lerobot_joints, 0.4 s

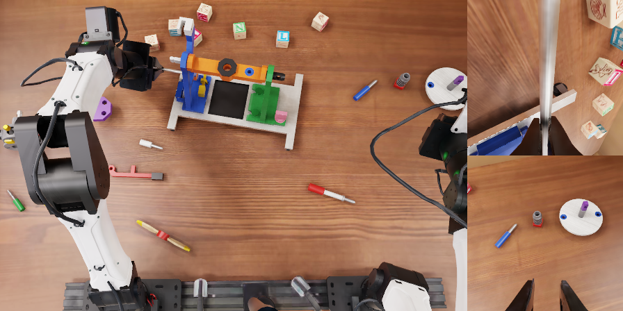R joints -18 55 48 -32 -1 -1, 297 -343 235, 75 -23 -62, -29 -96 0, 19. L joints 3 124 93 -35 25 -75, 508 213 72, 41 -40 -82, 84 -18 51, 6. Camera 37 35 886, 30 0 -95, -1 -100 -1
{"right_j1.pos": -18.0, "right_j2.pos": 54.9, "right_j3.pos": 48.3, "right_j4.pos": -31.9, "right_j5.pos": -0.6, "right_j6.pos": -0.5, "right_grip.pos": 20, "left_j1.pos": 3.4, "left_j2.pos": 124.3, "left_j3.pos": 93.0, "left_j4.pos": -34.5, "left_j5.pos": 24.7, "left_j6.pos": -75.2, "left_grip.pos": 7}

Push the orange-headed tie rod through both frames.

{"right_j1.pos": -18.0, "right_j2.pos": 54.9, "right_j3.pos": 48.3, "right_j4.pos": -31.9, "right_j5.pos": -0.6, "right_j6.pos": -0.5, "right_grip.pos": 18, "left_j1.pos": 2.9, "left_j2.pos": 123.8, "left_j3.pos": 92.2, "left_j4.pos": -34.2, "left_j5.pos": 25.0, "left_j6.pos": -76.1, "left_grip.pos": 0}
